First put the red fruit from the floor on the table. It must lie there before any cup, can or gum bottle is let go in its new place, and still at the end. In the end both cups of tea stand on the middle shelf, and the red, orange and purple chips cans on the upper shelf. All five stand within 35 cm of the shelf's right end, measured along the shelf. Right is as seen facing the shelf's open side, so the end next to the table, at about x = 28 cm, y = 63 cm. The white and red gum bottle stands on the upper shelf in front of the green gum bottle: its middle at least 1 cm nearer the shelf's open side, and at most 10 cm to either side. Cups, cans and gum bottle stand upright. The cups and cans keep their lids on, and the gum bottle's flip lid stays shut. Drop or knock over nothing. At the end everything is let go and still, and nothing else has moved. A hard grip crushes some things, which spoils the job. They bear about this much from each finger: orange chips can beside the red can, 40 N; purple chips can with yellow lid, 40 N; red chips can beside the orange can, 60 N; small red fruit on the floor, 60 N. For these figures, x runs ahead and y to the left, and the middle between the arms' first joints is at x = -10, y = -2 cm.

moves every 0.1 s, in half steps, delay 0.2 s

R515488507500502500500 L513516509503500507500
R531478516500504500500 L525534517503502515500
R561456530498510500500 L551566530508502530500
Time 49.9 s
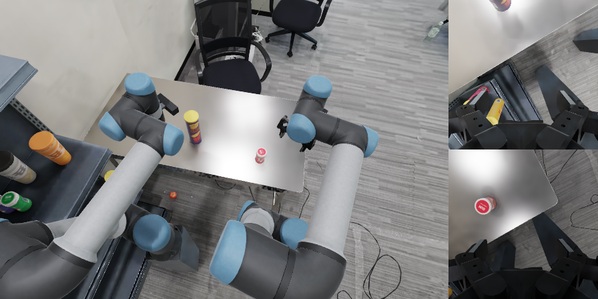C560 R564703370498600497573499432085 L440701374499600500573500432085

R585438543498514500500 L574596541512504541500
R614418555498518498500 L598626540522506555500
R634404565498520498500 L615646537531508563500
R649394570498522498500 L618650511544514566500
R659390572500524498500 L614648488554518566500
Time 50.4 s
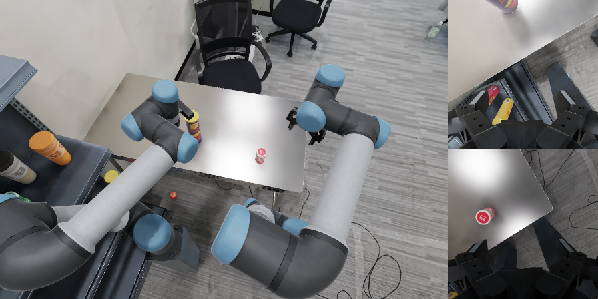C560 R574696375498600497569499428085 L448712379483598505571515431085

R665388571500526498500 L601640454568526558500
R667386571500526500500 L586630427579532552500
R670386570502526500500 L566614403586540541500
R672386570502526500500 L548600389590546532500
R666390567502526498500 L537588385589548525500
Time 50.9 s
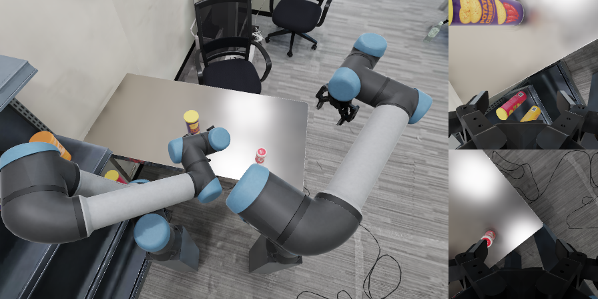C560 R597679386499600497559498420085 L465733375455582534553556436085

R661396564502524498500 L533578384586546521500
R640410554502522498500 L531578394578538517500
R623424546504518499500 L533578403572530518500
R586448531502514500500 L529594416564518515500
R555468519502508500500 L527610426557510513500
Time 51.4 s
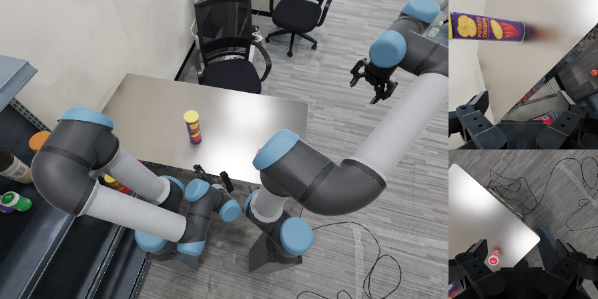C560 R624661397500600499548499412085 L473749356458549576529587460085

R531484510 L520634437551504510500
R513494505 L515654446546502507500
R506500503 L509678453540500504500
L504696458538500501500
L499712463535500499500
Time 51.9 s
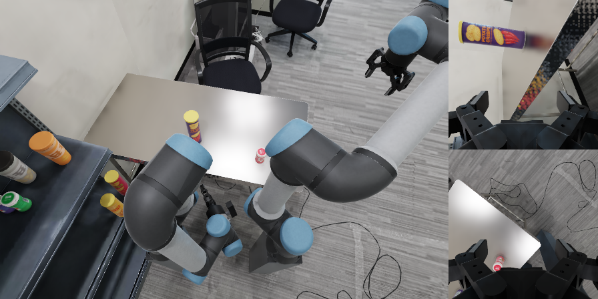C560 R630656400501600500545500411085 L477768345459524588522596485085

L494722468533502496500
L489728473533504496500
L484730479531504496500
L481732482531506496500
L478732486531506496500
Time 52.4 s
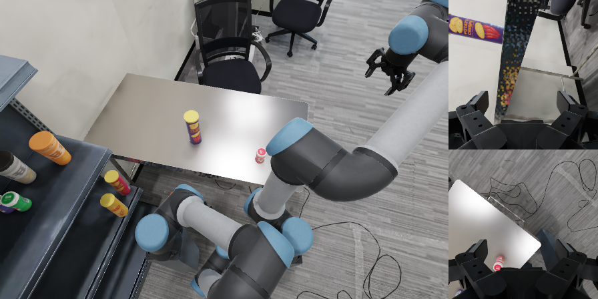C560 R630657400500600500545500411085 L478800339460508591524597502085

L477732491530506494500
L477732493530506494500
L476732497530506494500
L474730499529506496500
L473730501527506495500
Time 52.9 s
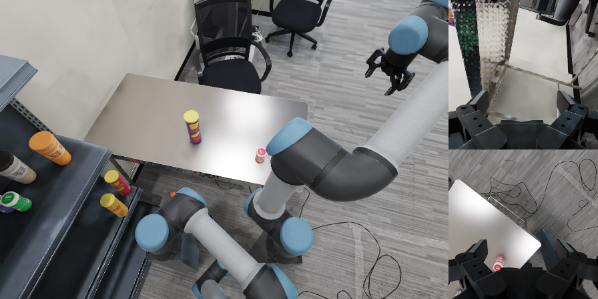C560 R630657400500600500545500411085 L476835336463495593527595516085

L473728503527506495500
L471728504528504493500
L470728508526504493500
L469728512526502491500
L466726516525502489500
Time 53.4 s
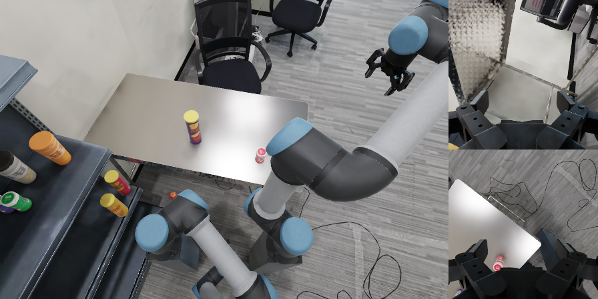C560 R630657400500600500545500411085 L473871335465483592531591528085

L464724528521498486500
L460720537518494481500
L452704558511486474500
L446686577506478469500
L438660608496468458500
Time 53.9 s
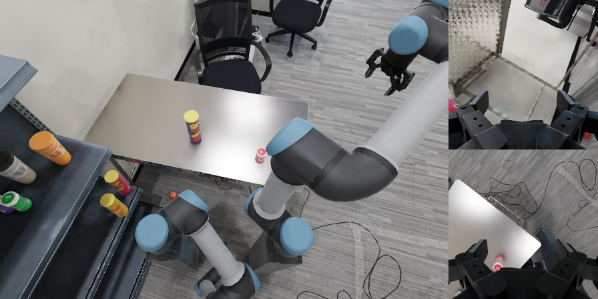C560 R630657400500600500545500411085 L468905338462477590537585538085

L432640631487460451500
L430618651481454443500
L429602664475450438500
L423606664476452436500
L418612659478456435500
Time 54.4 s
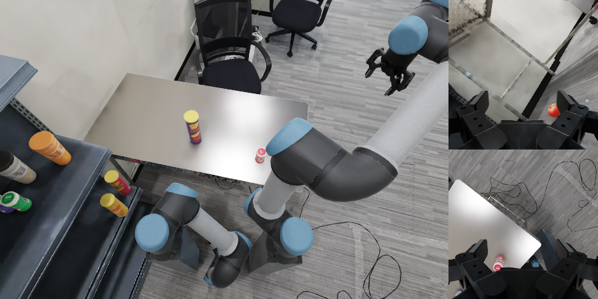C560 R630657400500600500545500411085 L461926354444490583548578541085

L408628647484462438500
L398642635487466440500
L385640628487468440500
L376634625485466440500
L367606619482464437500
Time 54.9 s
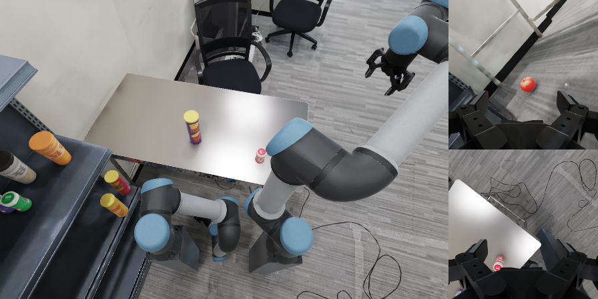C560 R630657400500600500545500411085 L449946377429521567562564545085

L360578613478462437500
L369540597477466440500
L378512582478470445500
L410498556485478460500
L440494535491486474500
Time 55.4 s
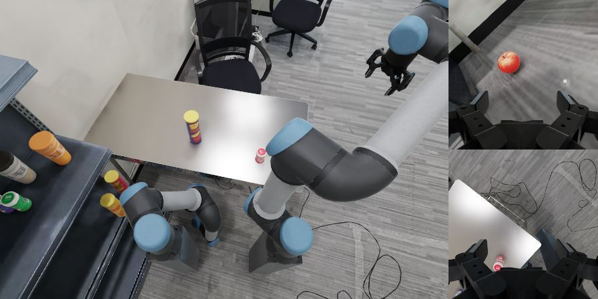C560 R630657400500600500545500411085 L429962395431554547572546552085

L468494520495494485500
L484496509497498493500
L491498502
L496498501
hold
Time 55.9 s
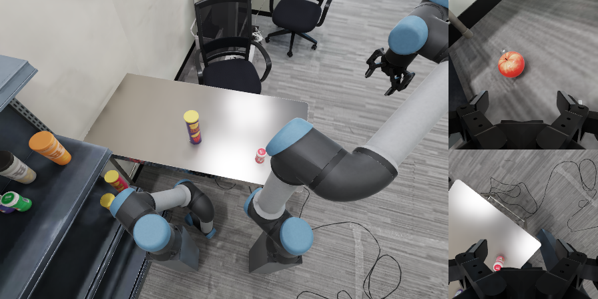C560 R630657400500600500545500411085 L422961400435564541574540554085

hold
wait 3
L489504506496498489500
L477506514490498480500
L452510529481498460500
L431514542475498442500
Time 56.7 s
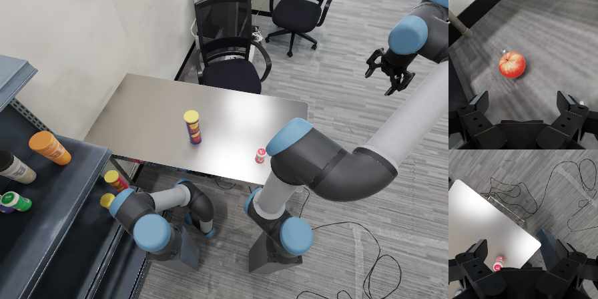C560 R630657400500600500545500411085 L421962400436565540574539554085

L410514552468500424500
L395512559466500414500
L397508557468502414500
L402504554471502417500
L422510544478502435500
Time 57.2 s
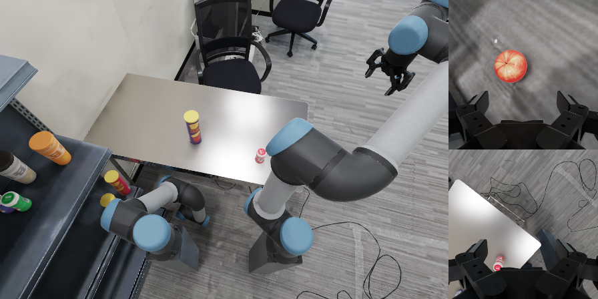C560 R630657400500600500545500411085 L409965406462589526584521550085

L440518535481500449500
L461532523488500467500
L477544514494500480500
L489548506496500491500
L494546501
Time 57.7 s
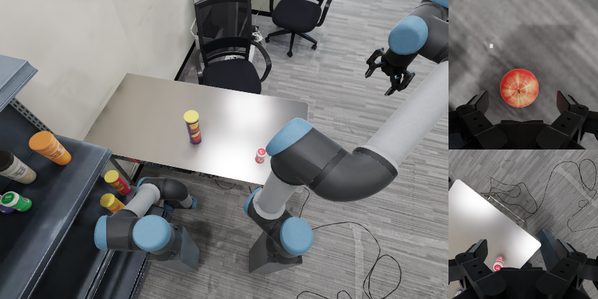C560 R630657400500600500545500411085 L400967412489598516587502549085

L496540497
L497534495
L499526494
L499522494
L500518492
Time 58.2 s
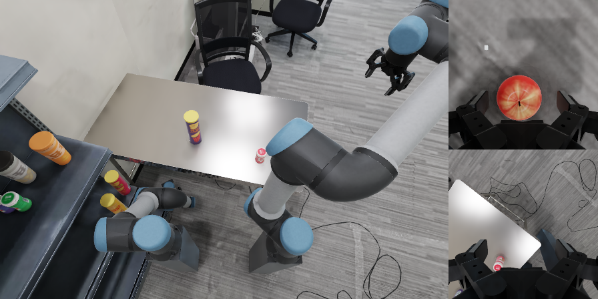C560 R630657400500600500545500411085 L399973413491598515587500549085

L500516492
L500512492500500500487
L500510492500500500487
L499506494500500500460
L499504494500500500460
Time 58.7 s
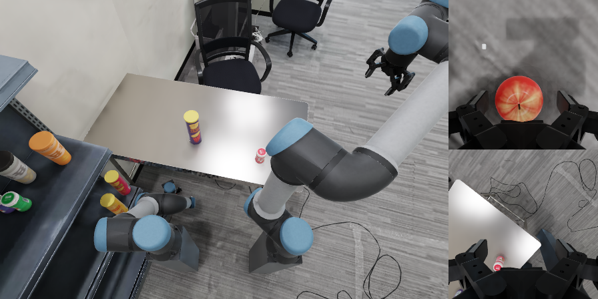C560 R630657400500600500545500411085 L399975413491598515587500549085

L499502494500500500460
L499502494500500500460
L499500494500500500460
L499500496500500500460
L499496496500500500460
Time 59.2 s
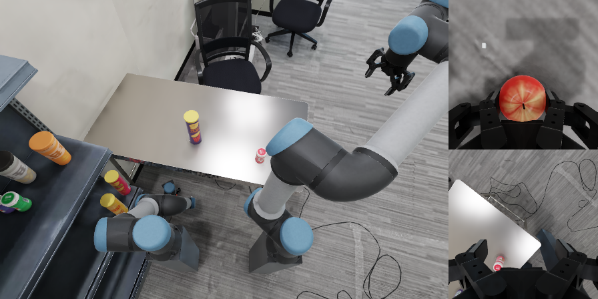C560 R630657400500600500545500411085 L399975412491598515587500549049

L500490498500500500460
L500482500
L500476502
L501462506
L500448508504500499490
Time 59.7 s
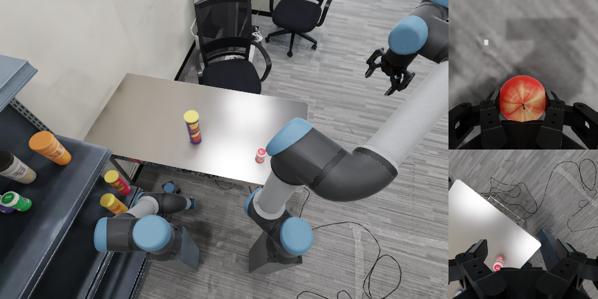C560 R630657400500600500545500411085 L399975411491599515587500549049

L509444508516502503490
L517444505529502508490
L549450499537502519490
L579456491543500529490
L624464479546498544490
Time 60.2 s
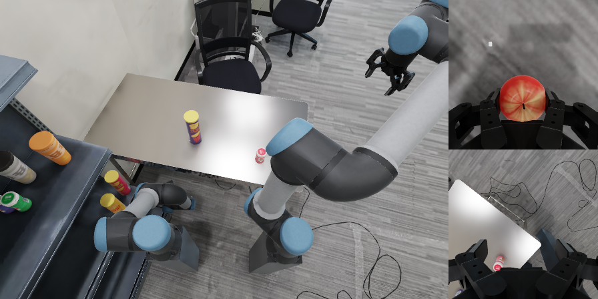C560 R630657400500600500545500411085 L400968410490597522588499548049

L659470466549496554490
L634478469538496544490
L596484478528496532490
L556488486519498518490
L528492493511500508490
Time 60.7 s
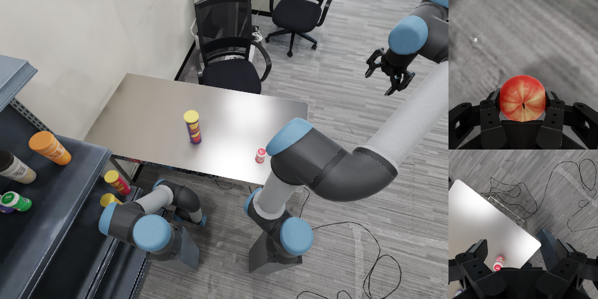C560 R630657400500600500545500411085 L417964408470587539586507550049

L513496496505500505490
L506498499
hold
hold
hold
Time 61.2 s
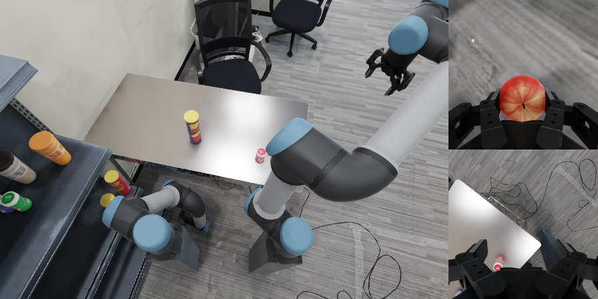C560 R630657400500600500545500411085 L422963406465582545586509551049

L552500486511500516490
L607500472524498535490
L648492453535500552490
L671484440545504562490
L666464422553514563490
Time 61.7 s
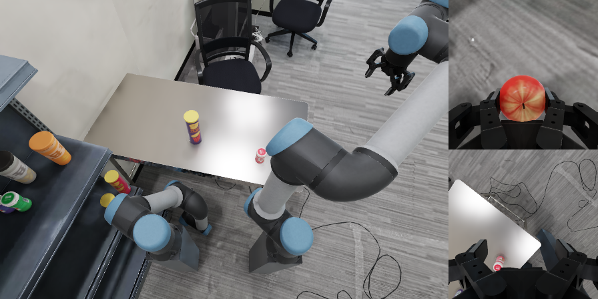C560 R630657400500600500545500411085 L427964405459578547585513552049

L654444410557522564490
L637410402556526560490
L623380400552528559490
L608354397548526556490
L596336392544524555490
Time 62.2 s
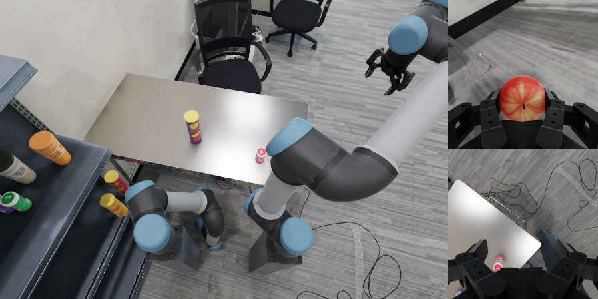C560 R630657400500600500545500411085 L450959392441548565580528553049

L577348385543526551490
L563366378543528549490
L550390359544534545490
L541408343544540545490
L538408334543542541490
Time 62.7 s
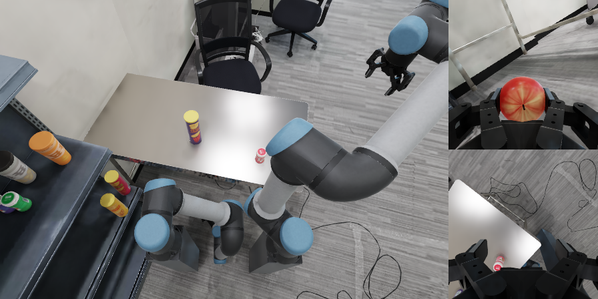C560 R630657400500600500545500411085 L464937373443511582578540548049

L537402330539544540490
L535384344532538533490
L534366358525532529490
L528336385514522521490
L524312407505514515490
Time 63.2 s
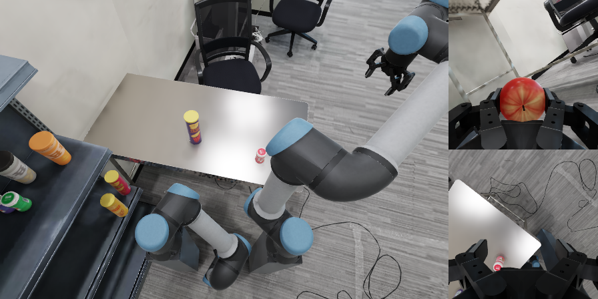C560 R630657400500600500545500411085 L470922349463484592578548540049

L518288430498504510490
L510274449491496504490
L505264464487492502490
L499260475484488499490
L495258483480486496490
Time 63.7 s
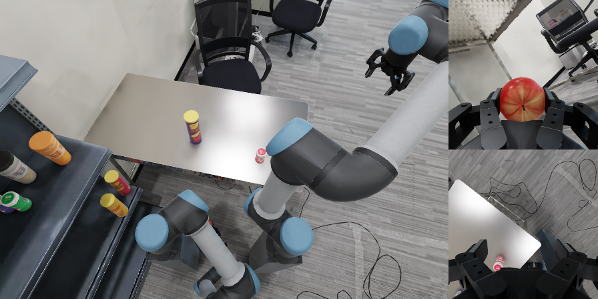C560 R630657400500600500545500411085 L473896338469480593577553536049

L492256488480484496490
L491256492478482496490
L489256494479482494490
L486258497477482493490
L484258501477482493490
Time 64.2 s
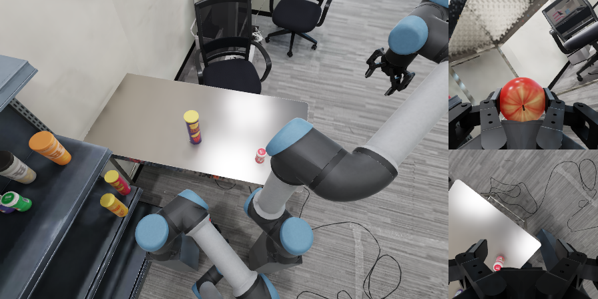C560 R630657400500600500545500411085 L473860336463489592575555536049

L481260504477482493490
L478260508475482493490
L475260513475482493490
L470262517475482493490
L464266528477480493490
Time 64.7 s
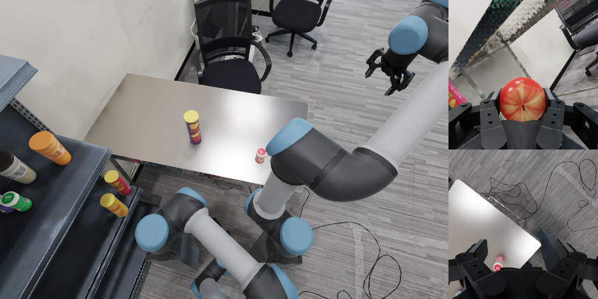C560 R630657400500600500545500411085 L471820336455502589574557536049

L456270536476480495490
L450294556478478496490
L446318569480476498490
L436352598484472501490
L429380623485470501490
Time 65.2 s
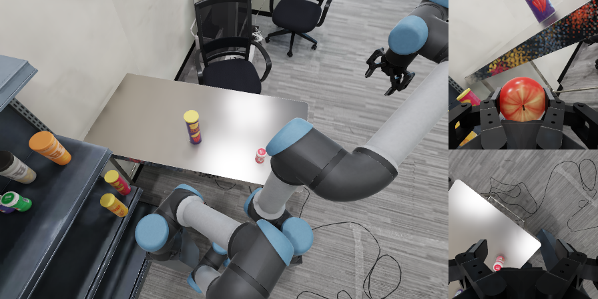C560 R630657400500600500545500411085 L467789340447513584572559536049

L413404652484468499490
L401422674480466496490
L394434687467468483490
L391442695454468473490
L390448686445476459490
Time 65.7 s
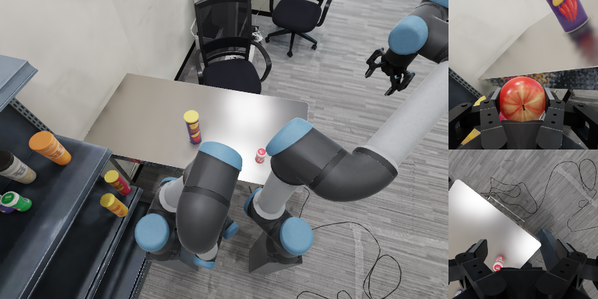C560 R630657400500600500545500411085 L456770362434522572566562541049

L390450676441480450490
L388452655440490439490
L408458619455496450490
L402458613452502442490
L394460616448510431490
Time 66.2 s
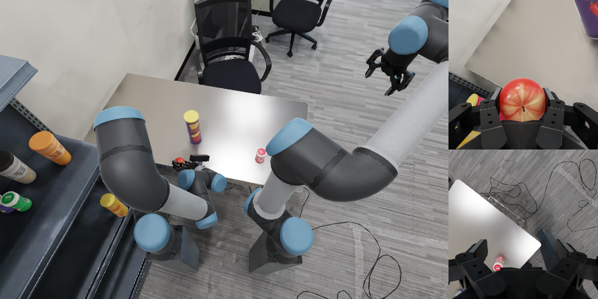C560 R630657400500600500545500411085 L442765386435555553575559531049

L385462620444516420490
L379474629444522412490
L375484639445528406490
L384504634452528411490
L392522626461526419490
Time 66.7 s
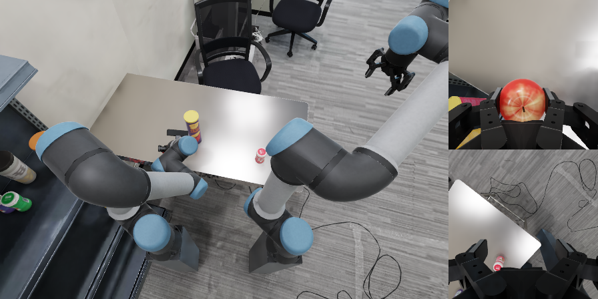C560 R630657400500600500545500411085 L429762399457583535590540517049

L413548599473522438490
L435570573483516454490
L458578547489510471490
L474578528495506483490
L487568516498502491490
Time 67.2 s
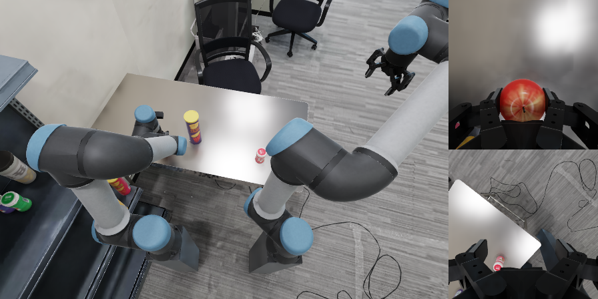C560 R630657400500600500545500411085 L414769416496598518600504500049

L492556509
L497538506
L497522506
L497512504
L498504502
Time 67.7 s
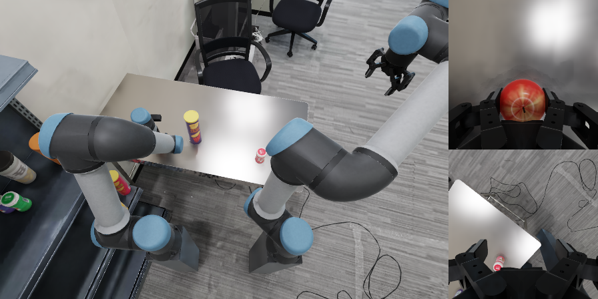C560 R630657400500600500545500411085 L413778418500599517600501499049

hold
hold
hold
hold
hold
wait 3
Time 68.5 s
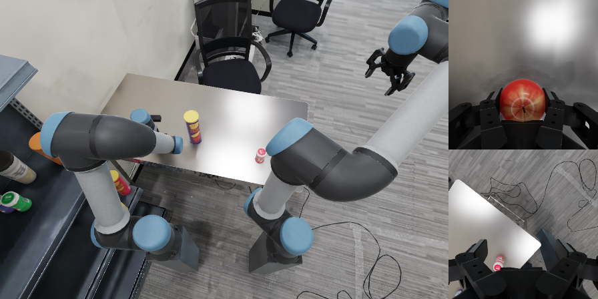C560 R630657400500600500545500411085 L412779418500599517600500499049

L502500502500500500536
L502500502500500500536
L502498502500500500536
L502496500500500500536
L500476500500500500532
L500458500500500500517
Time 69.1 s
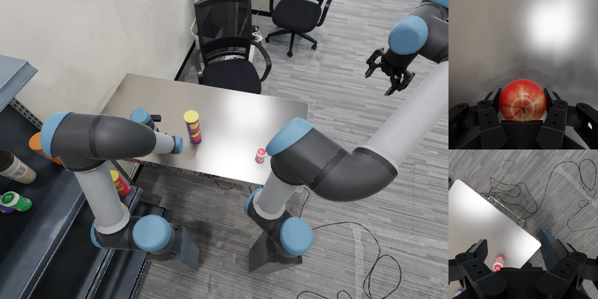C560 R630657400500600500545500411085 L412779418500598517600500499060

L504426499
L508402500502502498500
L527398495505508497500
L547398491509512496500
L583416480516520491500
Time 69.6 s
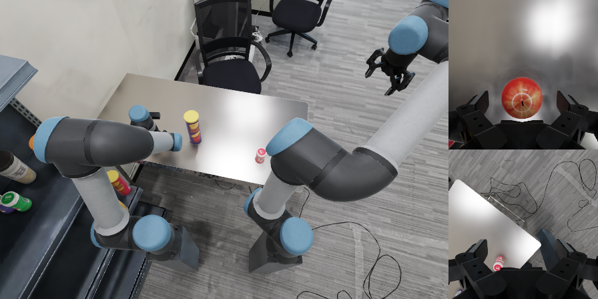C560 R630657400500600500545500411085 L413770418500599517600500498085

L616432470521528488500
L653454458525536485490
L681472450530542481490
L701486443532548480490
L710496439534550480490
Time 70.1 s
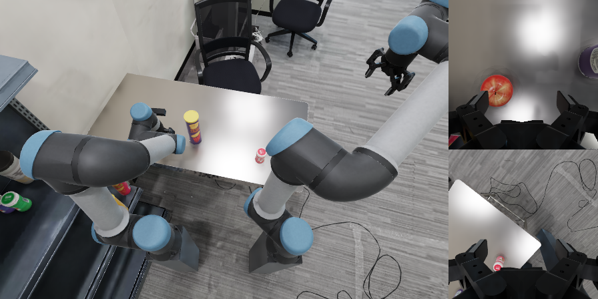C560 R630657400500600500545500411085 L429759414509596526599495485085

L714500436535552478500
L715502434535552478500
L715502432535552478500
L715502432535552478500
L715500432532552480500
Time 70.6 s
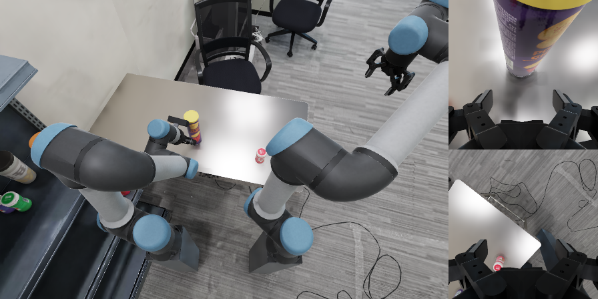C560 R630657400500600500545500411085 L461759406527588538590490459075

L715500432532552480500
L715500434532552480500
L717500434532552480500
L710504437532548482500
L705508442532546484500
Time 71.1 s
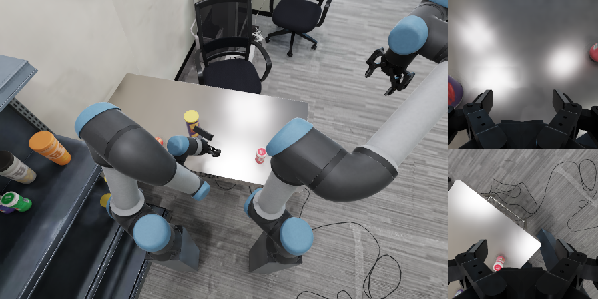C560 R630657400500600500545500411085 L493759397547577543575491434075

L679512451527538485500
L656514461523532488500
L609510474516522491500
L571508483511514494500
L538504491507508497500
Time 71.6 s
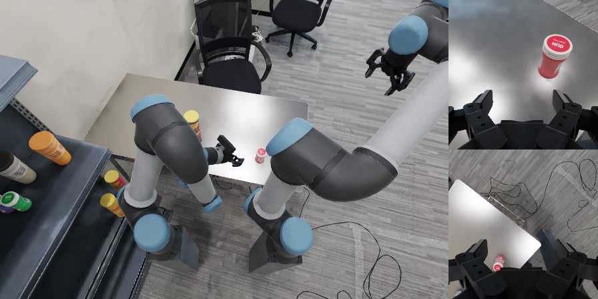C560 R630657400500600500545500411085 L521761390562567541559496419075

L519502496
L509500498
hold
hold
hold
